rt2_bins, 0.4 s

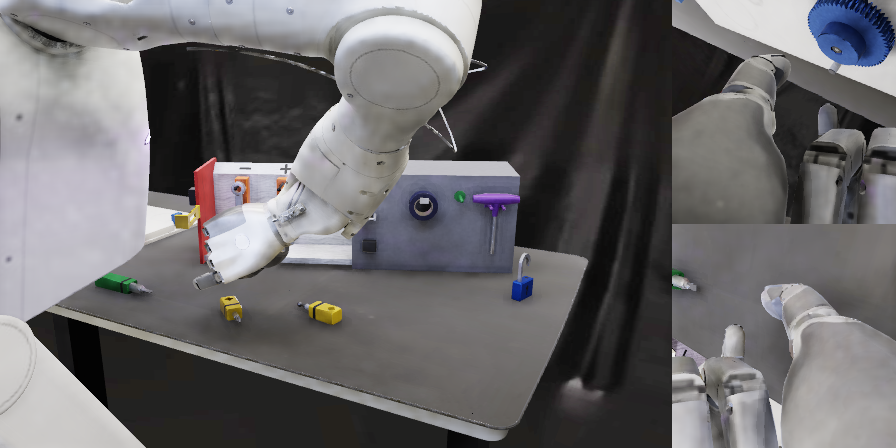R 250 -139 61, 48 69 -54, 80 -60 -6, 27, tips -43 -82 196, -41 -115 195, -23 -77 97, -3 -80 91, 15 -86 82. L 541 435 65, 31 -55 -78, 87 48 0, 41, tips -46 74 199, -44 123 199, -20 77 100, 0 78 93, 19 82 85. Camera -416 -695 397, 84 46 -29, 48 -87 0

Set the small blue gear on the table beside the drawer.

0 133 129 127 126 127 126 185 128 128 128 128 128 128 128 128 128 128 128 128 128 128 128 128 128 128 128 128 128 139 128 128 128 128 128 128 128 128 128 128 128 128 128 128 128
